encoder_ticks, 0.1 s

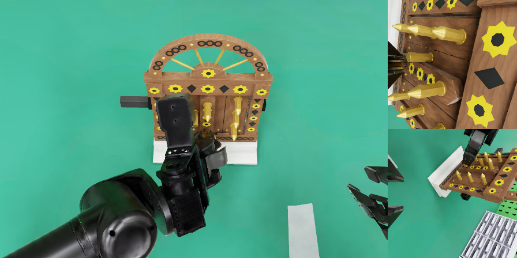R joints -64 -84 95 -133 -63 17 -15, 422 -203 184, 68 45 -57, 65 -73 21, 33. L joints -34 31 -64 -100 84 10 55, 540 39 109, 78 -16 -61, 0 -97 25, 11. Camera 140 55 832, 50 0 -86, 1 -100 0
1324,1092,3134,538,1333,2237,1877,33,1661,2404,1319,913,3006,2156,2678,11

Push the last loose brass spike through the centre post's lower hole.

1324,1092,3134,538,1333,2237,1877,33,1655,2400,1320,925,3009,2160,2672,9
